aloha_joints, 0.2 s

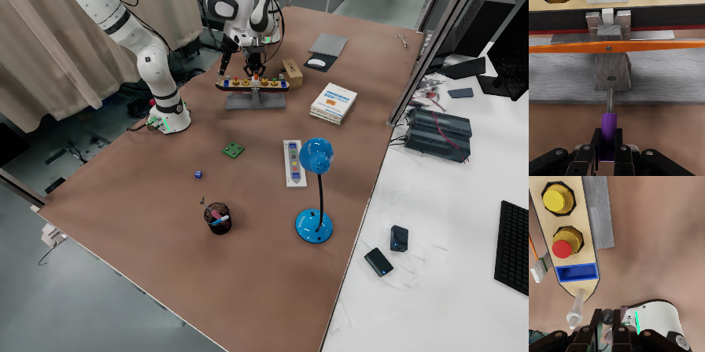R joints 43 -25 5 -151 7 103 19, 165 -302 221, -33 -22 -92, 45 -89 5, 15. L joints -30 35 -38 -123 128 157 -119, 208 -71 48, 33 -55 -77, -86 -52 0, 16. Camera 856 -1152 849, -28 52 -81, 88 47 -1
[-0.532, 0.610, -0.662, -2.149, 2.227, 2.738, -2.081, 0.18, 0.752, -0.443, 0.079, -2.628, 0.123, 1.800, 0.324, 0.17]

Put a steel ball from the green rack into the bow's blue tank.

[-0.532, 0.610, -0.662, -2.149, 2.227, 2.738, -2.081, 0.00, 0.788, -0.322, 0.097, -2.616, 0.169, 1.895, 0.267, 0.00]
